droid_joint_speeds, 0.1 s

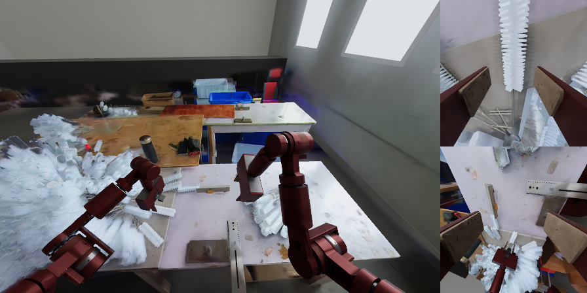R joints 155 -115 -90 -78 -5 122 102, 479 -67 265, 24 23 -94, -96 -5 -26, 70. L joints 29 87 -47 -57 -36 100 68, 535 323 65, -1 1 -100, -98 20 1, 49. Base. Camera 124 1 749, 79 1 -61, 0 -100 -1

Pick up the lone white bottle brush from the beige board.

[0.00, 0.00, 0.00, 0.00, 0.00, 0.00, 0.00, 0.07, 0.04, 0.00, 0.00, 0.09, 0.02, -0.11, 0.03, 0.36, 0.000, 0.000, 0.00]
